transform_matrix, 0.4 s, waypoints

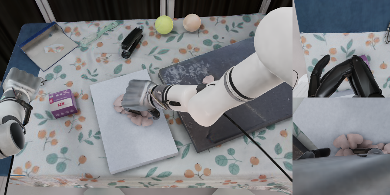R 368 80 48, -17 -14 -98, 37 91 -19, 45, tips -14 92 126, -24 130 141, -27 82 85, -45 82 84, -55 84 62. L 371 417 105, -13 11 -99, 99 -2 -13, 51, tips 31 87 124, 48 130 135, 39 81 78, 58 80 75, 65 81 53. Camera 21 16 740, 50 8 -86, 4 -100 -7
right matrix: -0.914 0.370 -0.169 0.368 0.394 0.909 -0.140 0.080 0.102 -0.195 -0.976 0.048; gripper: 0.045; thumb: -0.014 0.092 0.126; index: -0.024 0.130 0.141; middle: -0.027 0.082 0.085; ring: -0.045 0.082 0.084; little: -0.055 0.084 0.062
left matrix: 0.035 0.991 -0.132 0.371 0.994 -0.020 0.111 0.417 0.108 -0.135 -0.985 0.105; gripper: 0.051; thumb: 0.031 0.087 0.124; index: 0.048 0.130 0.135; middle: 0.039 0.081 0.078; ring: 0.058 0.080 0.075; little: 0.065 0.081 0.053

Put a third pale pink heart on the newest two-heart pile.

right matrix: -0.914 0.368 -0.171 0.343 0.392 0.909 -0.142 0.086 0.103 -0.197 -0.975 0.043; gripper: 0.052
left matrix: 0.036 0.991 -0.131 0.371 0.993 -0.022 0.112 0.417 0.108 -0.134 -0.985 0.105; gripper: 0.055; thumb: 0.031 0.088 0.123; index: 0.048 0.129 0.135
